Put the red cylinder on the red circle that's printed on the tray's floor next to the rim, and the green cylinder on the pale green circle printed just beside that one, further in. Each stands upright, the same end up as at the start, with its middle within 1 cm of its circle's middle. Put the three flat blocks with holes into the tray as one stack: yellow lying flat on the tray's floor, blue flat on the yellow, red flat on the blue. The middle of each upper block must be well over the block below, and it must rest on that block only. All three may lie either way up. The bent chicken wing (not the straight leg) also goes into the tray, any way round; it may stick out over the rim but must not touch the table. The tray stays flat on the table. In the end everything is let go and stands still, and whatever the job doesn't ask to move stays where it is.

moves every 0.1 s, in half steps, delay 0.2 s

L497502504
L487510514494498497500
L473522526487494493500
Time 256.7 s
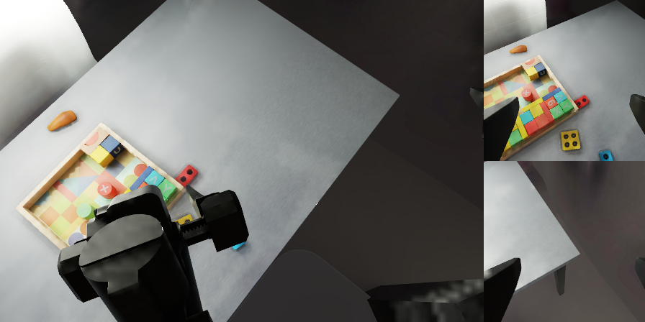C570 R593616322475565572594498535087 L475612278472562574594501535086

L461534537482492492500
L449548545478490489500
L439562551475488486500
L429576549472486485500
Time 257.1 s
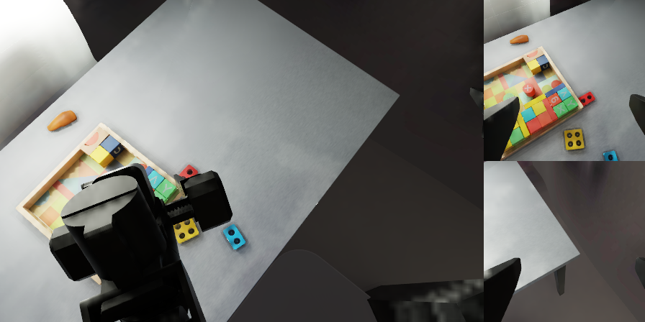C570 R593616322475565572594498535087 L468619285473571565592500539086

L425590547469484485500
L425602542468484483500
L426610535470486482500
L430610526473486483500
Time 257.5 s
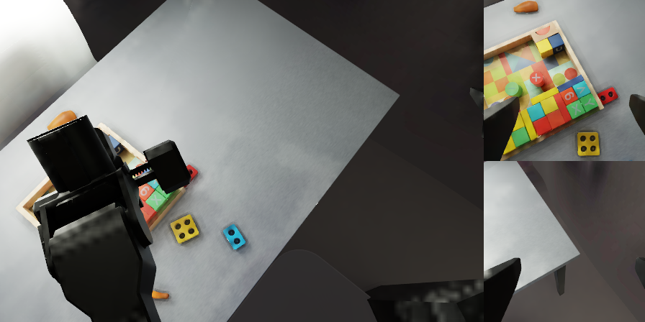C570 R593616322475565572594498535087 L453638294476586545587499549086

L436608516475486484500
L446602509476488485500
L456588503482490487500
L467566497486492491500
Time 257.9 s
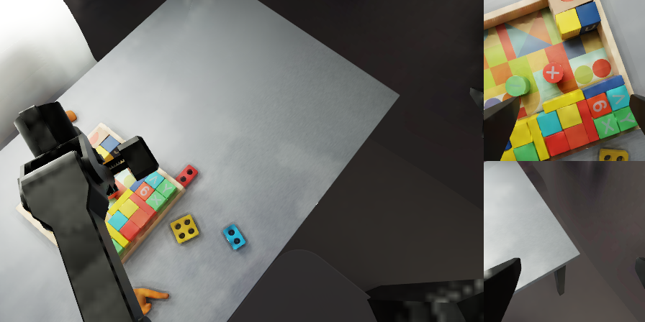C570 R593616322475565572594498535087 L441660298484595526582499557086

L481540499493496495500
L491514500
hold
hold
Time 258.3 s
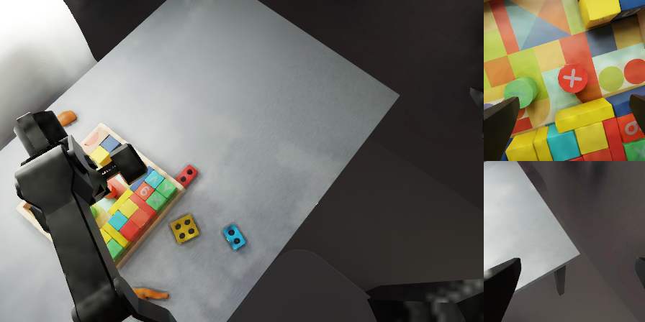C570 R593616322475565572594498535087 L436670297487597519580499560086

hold
hold
L497510504500498500460
L496520509500498500460
L495524507500500500472
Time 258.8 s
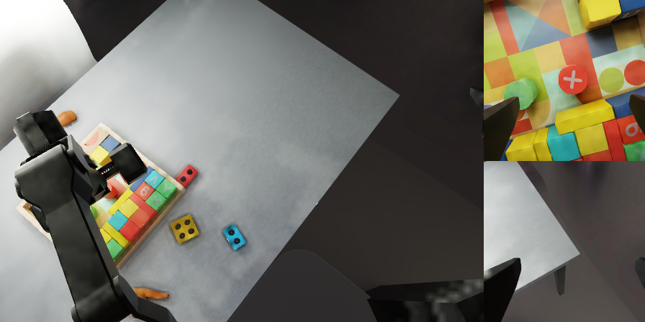C570 R593616322475565572594498535087 L436670297487597519580499560073

L496522509500500500494
L496520509500500500511
L495516507
L496514505
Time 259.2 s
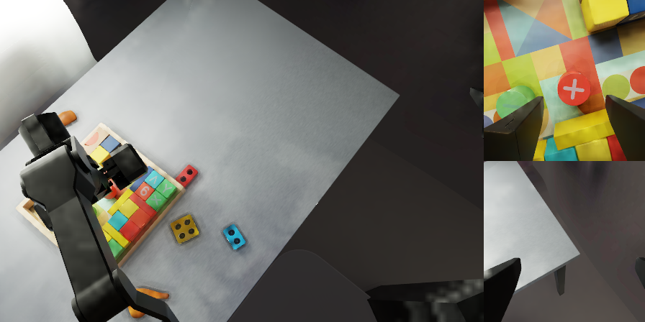C570 R593616322475565572594498535087 L435675299487597519580499560043

L496512505
L499510503
L501510502
L500506500500500500480
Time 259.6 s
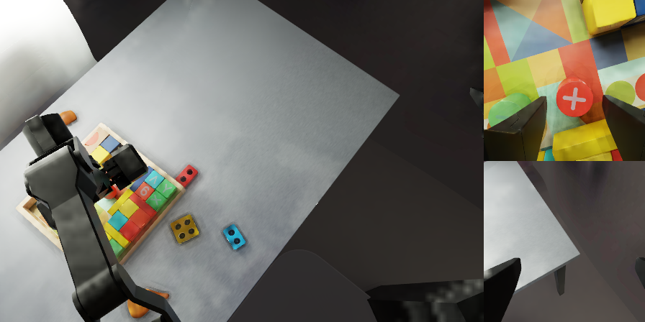C570 R593616322475565572594498535087 L435677300487597519580499560043

L500502500500500500480
L500500500500500500491
hold
hold
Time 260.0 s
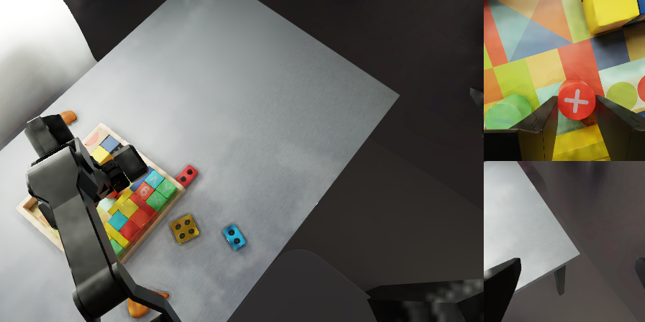C570 R593616322475565572594498535087 L435678300487597519580499560026

hold
L500494500
L500488500
L500478500
L500472500
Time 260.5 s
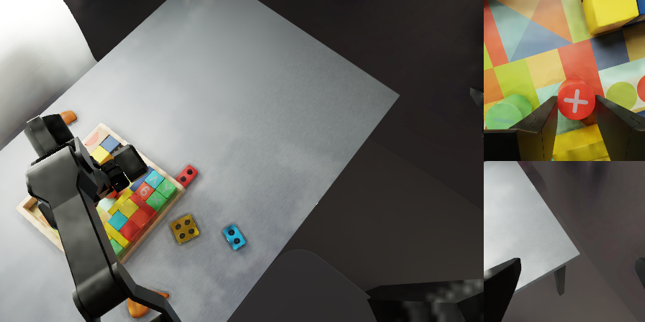C570 R593616322475565572594498535087 L435677300487597519580499560026

L500472500
L500486500
hold
hold
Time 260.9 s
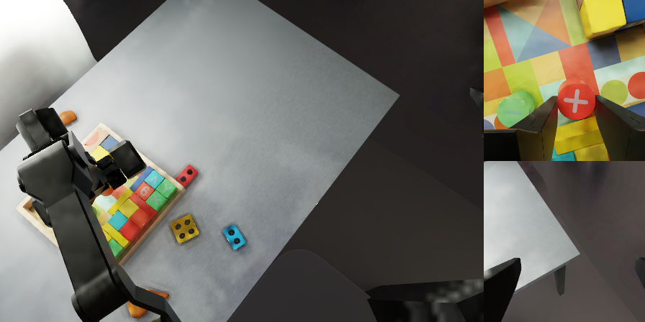C570 R593616322475565572594498535087 L435672300487597519580499560026

hold
L525504525
L576512571
L595514581
L558506546
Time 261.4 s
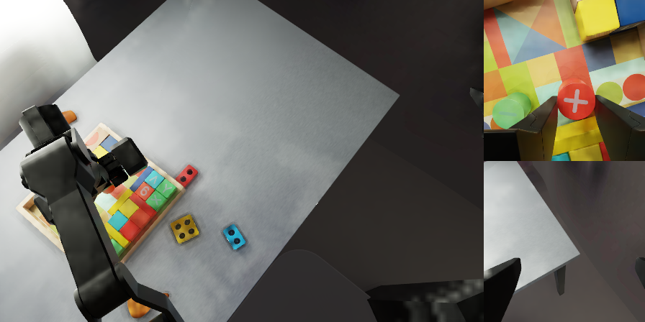C570 R593616322475565572594498535087 L440673306487597519580499560026

L511502508
L494500497
hold
hold
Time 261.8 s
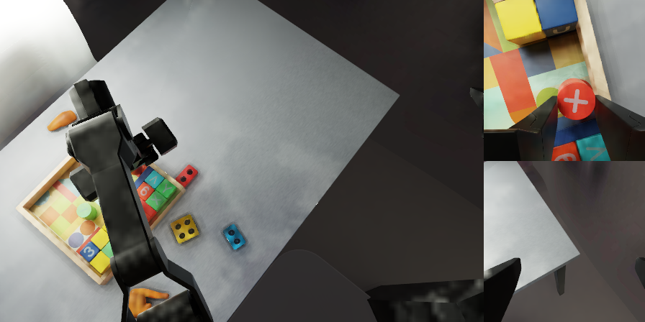C570 R593616322475565572594498535087 L447675311487597519579499561026

hold
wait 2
L503506501
L508512502
L510514502
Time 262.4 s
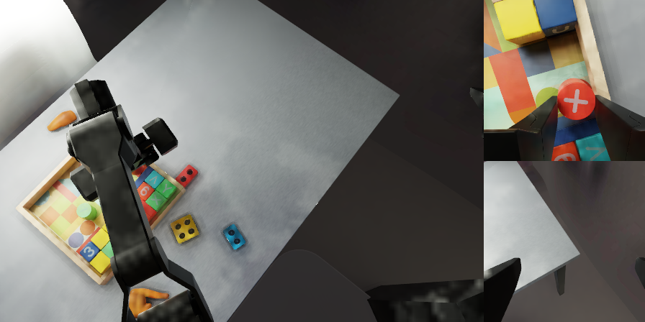C570 R593616322475565572594498535087 L448675311487597519580499560026

L506508503
L504506503
L503506501
L500506500500500500507
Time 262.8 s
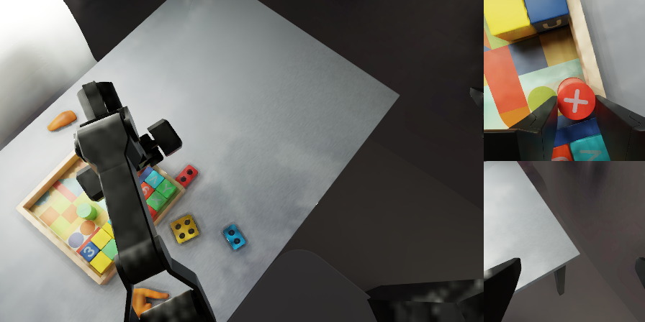C570 R593616322475565572594498535087 L449677312487597519580499560026

L500502500500500500507
L500500500500500500505
hold
hold
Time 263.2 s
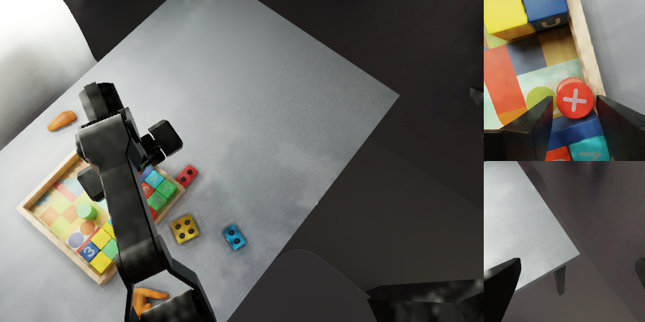C570 R593616322475565572594498535087 L450677312487597519580499560034

hold
L500490500
L500482500
L500474500500500500511
L500470500500500500511
L500478500500500500506
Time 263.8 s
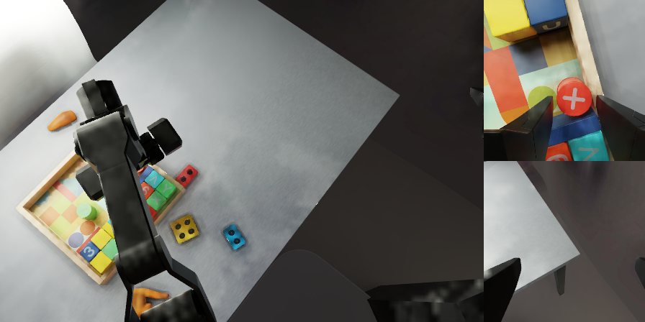C570 R593616322475565572594498535087 L450674312487597519580499560038

L500492500
hold
hold
hold
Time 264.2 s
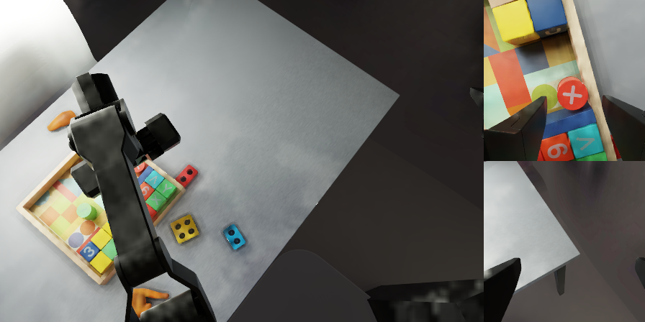C570 R593616322475565572594498535087 L449672312487597519580499560043

hold
L467500472
L401500408496500497500
L357500350494498497500
L382500363
L449500434
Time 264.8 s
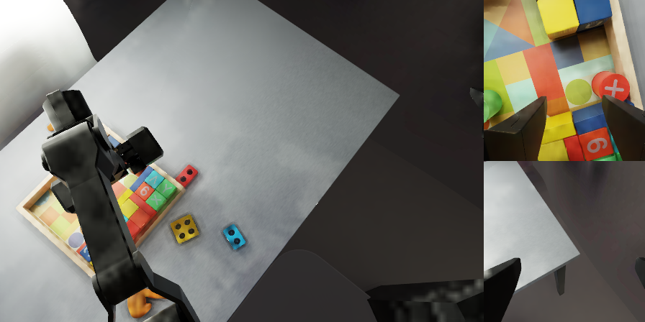C570 R593616322475565572594498535087 L433671296489598517579499561043

L494500489
L505500504
hold
hold
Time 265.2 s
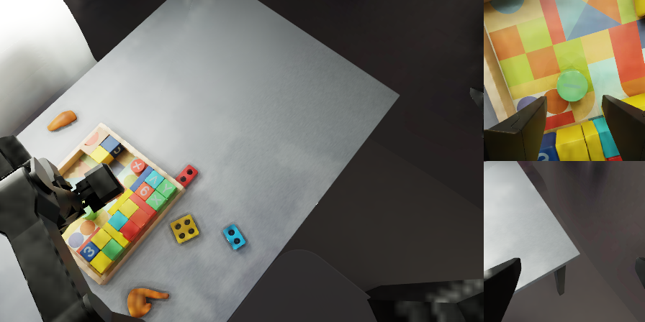C570 R593616322475565572594498535087 L427671288489598516580499560043

hold
L499510503499506498500
L496518505500512500500
L494520506500514500500
L495520503500512500500
L497516504500510500500
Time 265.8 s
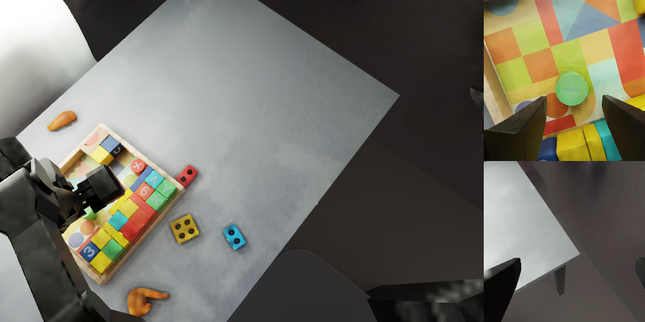C570 R593616322475565572594498535087 L427674289490598517583499556043

L497516504500510500500
L496512502500508500500
L498508501
L500508500
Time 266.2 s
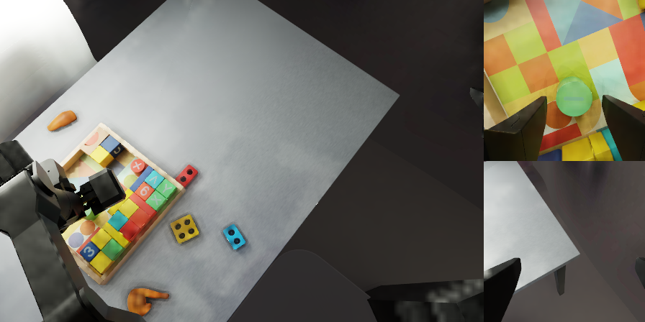C570 R593616322475565572594498535087 L426677289491598518586498550043

L502506499500500500481
L499502498500500500481
L498500501500500500491
hold
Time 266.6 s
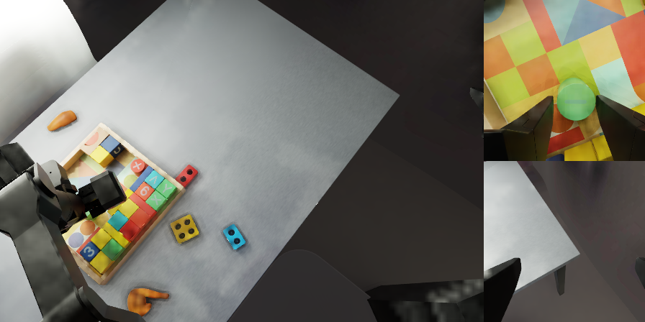C570 R593616322475565572594498535087 L426678289491598518587498550026

hold
hold
L499494498
L499488498
L500478500
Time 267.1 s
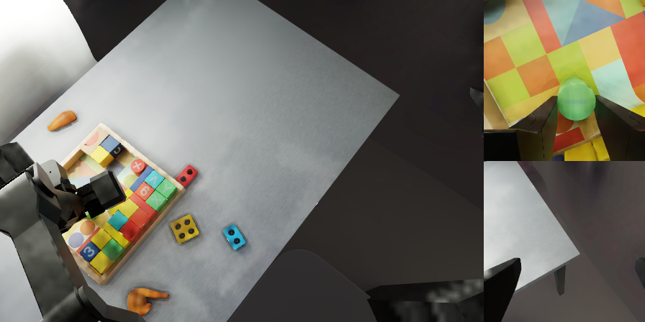C570 R593616322475565572594498535087 L426678289491598518587498550026

L501472502
L501472502
L500484500
L498494501
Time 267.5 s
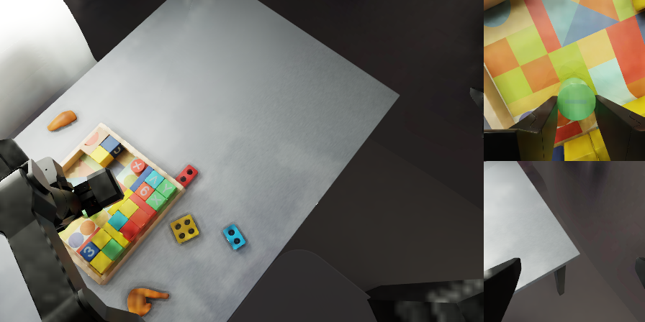C570 R593616322475565572594498535087 L426673289492598518587498550026

hold
hold
hold
hold
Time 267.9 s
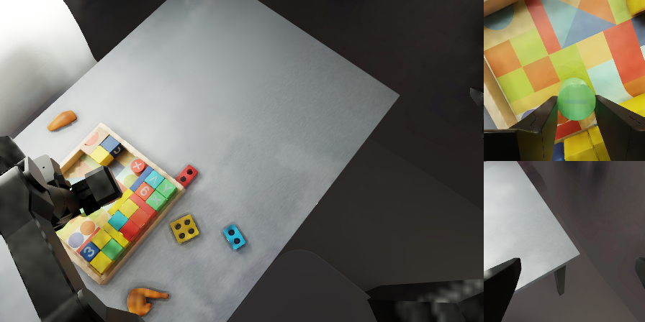C570 R593616322475565572594498535087 L426673289491598518587498550026

L531502533500508500500
L594510595500522500500
L615512611500526500500
L572508564500516500500
L513502511
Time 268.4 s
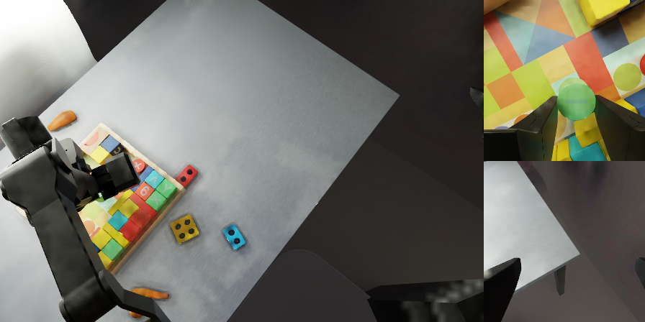C570 R593616322475565572594498535087 L441674304494598519592498539026

L491500496
hold
hold
hold
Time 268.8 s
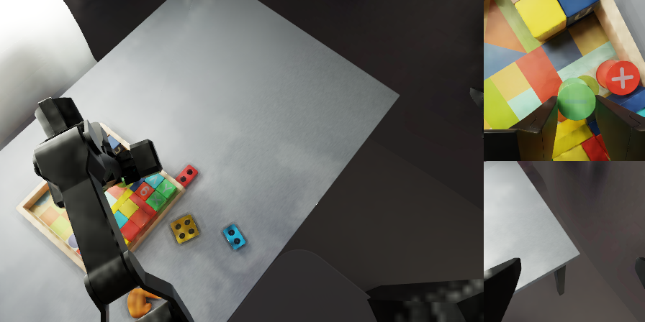C570 R593616322475565572594498535087 L442674305494598519592498538026

hold
L504506500
L510514502
L510514502
L508510502
